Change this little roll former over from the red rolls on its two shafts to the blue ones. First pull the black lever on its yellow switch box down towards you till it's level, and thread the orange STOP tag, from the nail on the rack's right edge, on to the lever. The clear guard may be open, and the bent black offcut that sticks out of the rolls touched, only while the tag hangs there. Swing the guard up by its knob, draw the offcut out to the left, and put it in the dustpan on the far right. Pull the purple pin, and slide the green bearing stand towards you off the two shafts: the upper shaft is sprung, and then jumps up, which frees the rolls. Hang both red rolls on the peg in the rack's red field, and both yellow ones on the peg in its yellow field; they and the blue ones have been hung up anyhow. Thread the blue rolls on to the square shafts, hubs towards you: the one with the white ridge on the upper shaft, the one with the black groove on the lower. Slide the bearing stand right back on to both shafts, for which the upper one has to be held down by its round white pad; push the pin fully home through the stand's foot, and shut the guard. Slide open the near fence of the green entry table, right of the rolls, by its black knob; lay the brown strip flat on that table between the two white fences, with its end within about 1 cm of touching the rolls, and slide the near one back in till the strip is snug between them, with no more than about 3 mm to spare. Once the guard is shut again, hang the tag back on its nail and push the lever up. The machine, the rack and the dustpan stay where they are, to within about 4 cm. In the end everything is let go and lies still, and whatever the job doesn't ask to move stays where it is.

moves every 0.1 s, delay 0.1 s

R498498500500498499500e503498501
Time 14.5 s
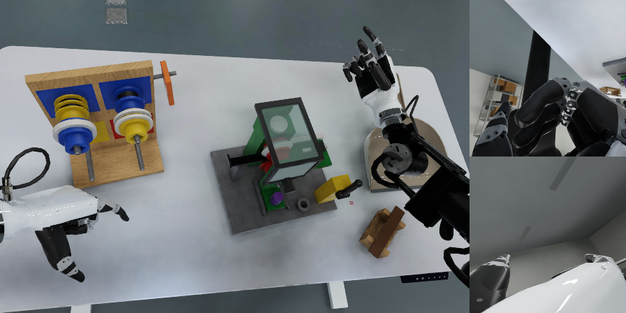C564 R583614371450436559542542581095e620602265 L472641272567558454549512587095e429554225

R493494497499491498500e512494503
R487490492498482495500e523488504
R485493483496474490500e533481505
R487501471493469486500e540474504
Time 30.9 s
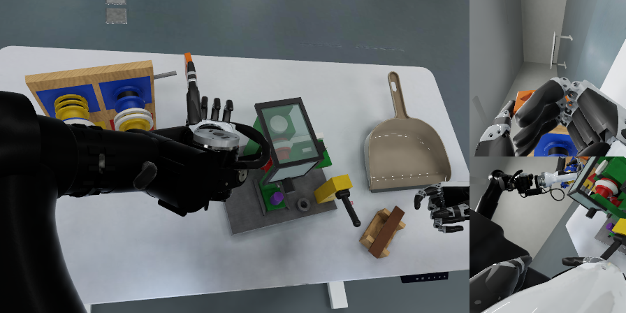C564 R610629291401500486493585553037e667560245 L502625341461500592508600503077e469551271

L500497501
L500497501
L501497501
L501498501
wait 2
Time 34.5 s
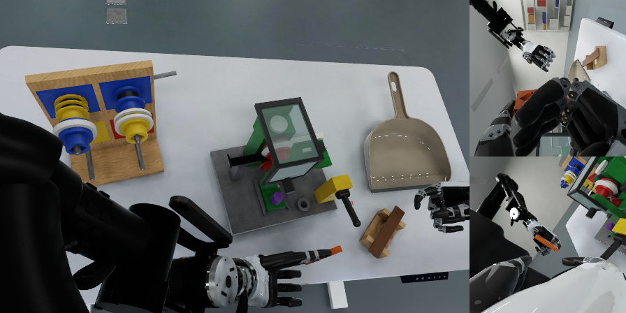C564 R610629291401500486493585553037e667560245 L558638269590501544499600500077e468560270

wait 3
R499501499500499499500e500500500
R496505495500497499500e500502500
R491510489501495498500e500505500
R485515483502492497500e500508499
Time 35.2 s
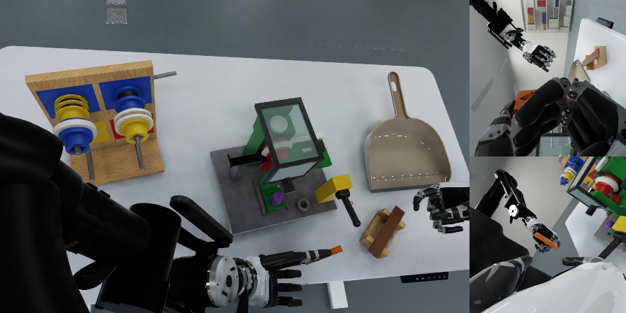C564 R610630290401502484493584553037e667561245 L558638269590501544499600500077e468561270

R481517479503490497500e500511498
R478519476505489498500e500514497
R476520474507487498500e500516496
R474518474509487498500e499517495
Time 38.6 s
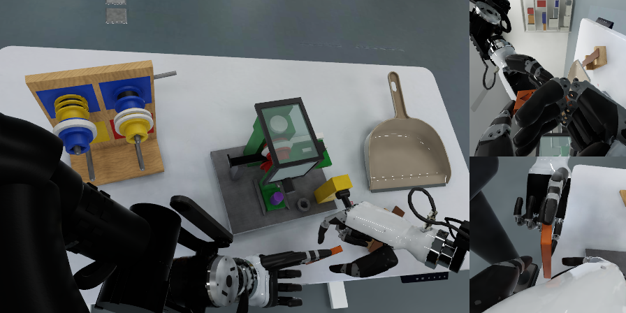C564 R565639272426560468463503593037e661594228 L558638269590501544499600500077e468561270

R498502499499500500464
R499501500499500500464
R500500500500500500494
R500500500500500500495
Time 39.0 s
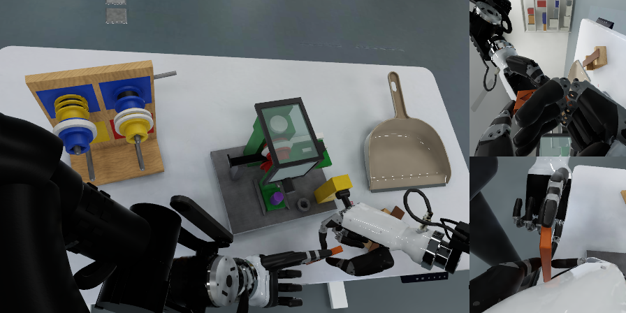C564 R564639271426559468462504593009e660595228 L558638269590501544499600500077e468561270

R500500500500500500495
L499500500500500500522
L500500500500500500522
L500500500500499500511
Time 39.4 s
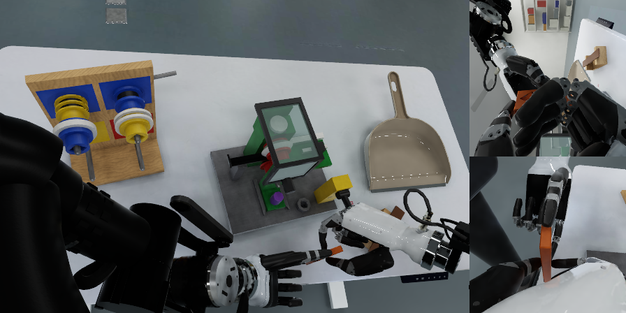C564 R564639271426559468462504593009e660595228 L558638269590501544499600500085e468561270

hold
hold
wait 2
L496500497
L491500496
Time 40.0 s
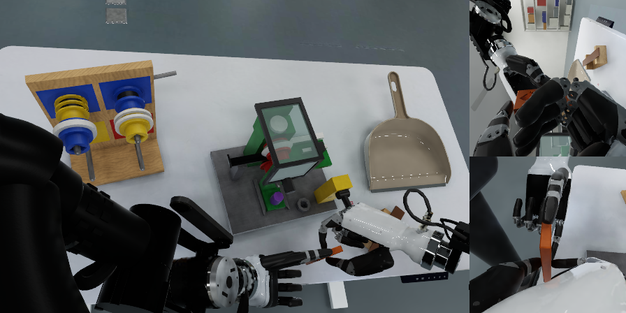C564 R564639271426559468462504593009e660595228 L558638269590501544499600500090e468561270

L489501497
L493500499
L494500498
L493500498
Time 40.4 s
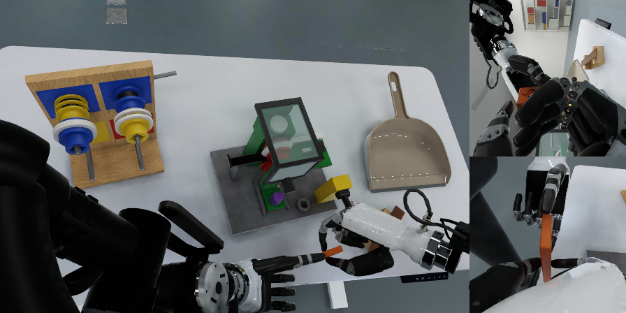C564 R564639271426559468462504593009e660595229 L555638267590501544499600500090e465560269

L492500498
L493500498
L494500499
L495498500
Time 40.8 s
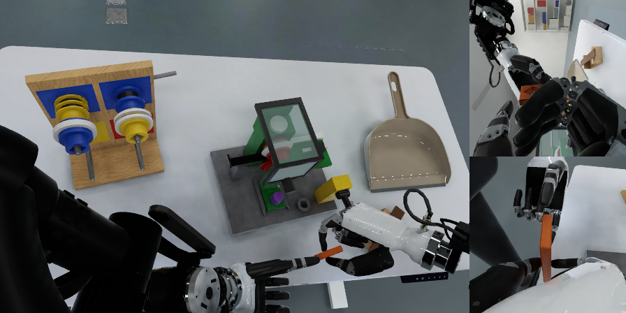C564 R564639271426559468462504593009e660595229 L552638266590501544499600500090e464560269

L496497500
L496496500
L496496500
L497496500
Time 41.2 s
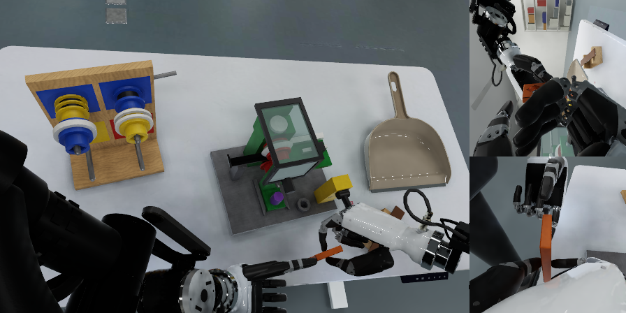C564 R564639271426559468462504593009e660595229 L551637265590501544499600499090e462559268

L497497501
L497498501
L498497501
L498497501
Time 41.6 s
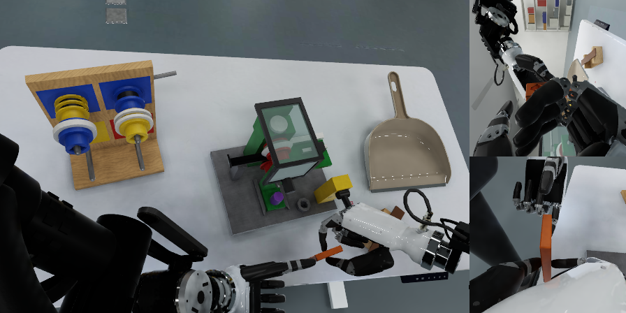C564 R564639271426559468462504593009e660595228 L550636265590501544499600499090e461558267

Re498504496 L497497501
Re498504496 L497498500
L498498501
L498498501
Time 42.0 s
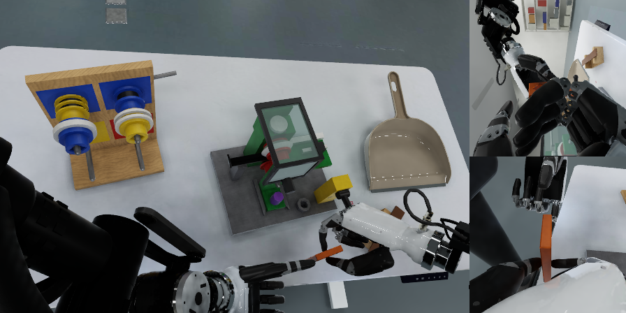C564 R564639271426559468463504593009e659595228 L549635265590501544500600499090e461557267

L497497501
L497497500
L498497501
L498498501
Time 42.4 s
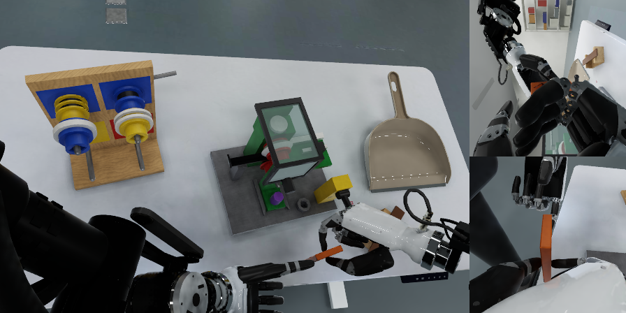C564 R564639271426559468462504593009e659595228 L548634264590501544500600499090e460556267

L498499501
hold
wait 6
R501500502e499501498
R503501508501501502495e498504492
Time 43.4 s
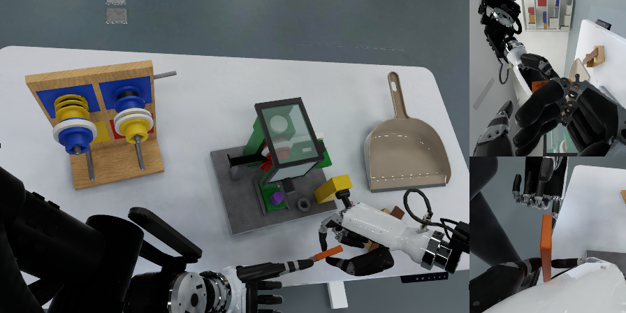C564 R564639271426559468462504593009e659596227 L548634265590501544499600500090e460556267

R508503515502504504495e495508485
R515506518501506505495e492511477
R523510518499507505495e490512472
R531515516498509505495e487512468
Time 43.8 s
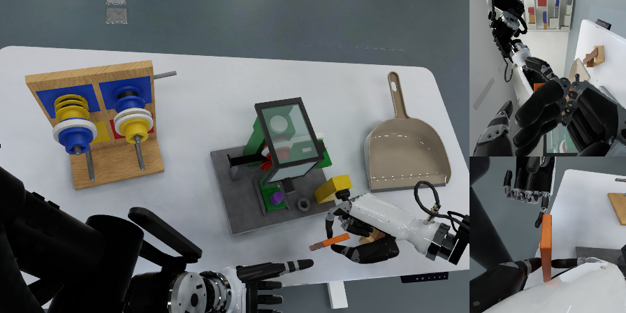C564 R568640278421556473467499594009e657599220 L548634265590501544499600500090e460556267

R539520511496510504495e486510465
R545523503494511503495e485507465
R546522496494511503495e486504466
R543521490493510502495e487501470
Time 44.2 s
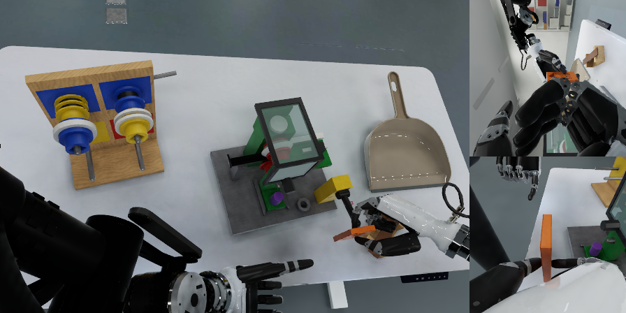C564 R585647282416550482479501598009e652602207 L548634265590501544499600500090e460556267

R534517489494509502495e489500477
R520510492496506501495e493500486
R508505496498502500495e497500494
R502501499
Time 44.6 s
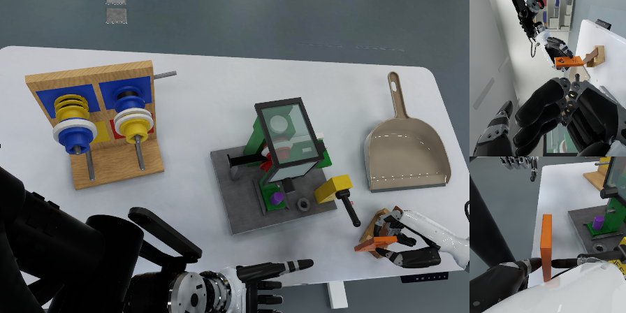C564 R596652278413548487489507599009e648603199 L548634265590501544499600500090e460556267

hold
hold
hold
R499508505500501500495
R498516509
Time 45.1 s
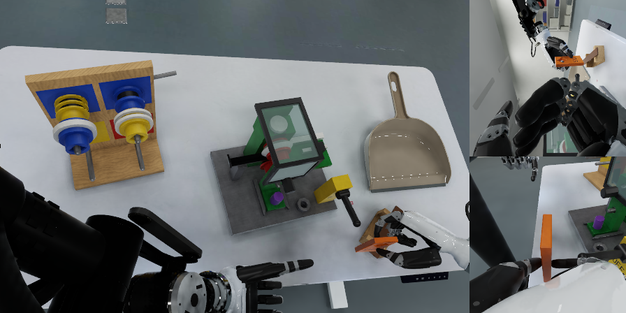C564 R597653278413548487489508599009e647603199 L548634265590501544499600500090e460556267

R495519511500501500495
R496519512
R495518512501502500495
R496518512
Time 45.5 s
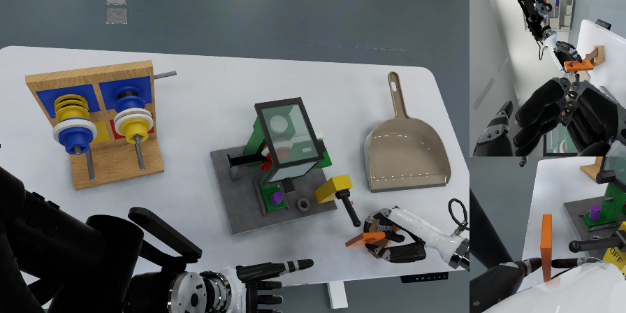C564 R596661282413549488491508599009e645606203 L548634265590501544499600500090e460556267

R494511515
R493504520
R493502523
R493503523
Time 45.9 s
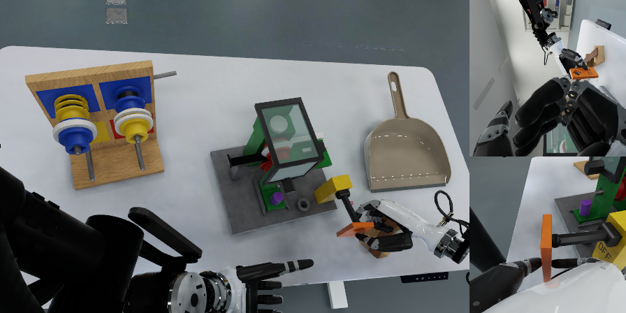C564 R594665289413549489492507599009e643610209 L548634265590501544499600500090e460556267

R495502515
R497502507
R499504503
R499503503
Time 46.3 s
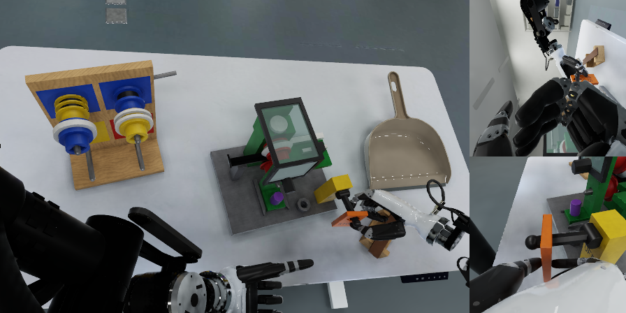C564 R592667294413549489492507599009e642612214 L548634265590501544499600500090e460556267

R499501502500500500528
R499500501500500500528
R499500500500500500517
hold
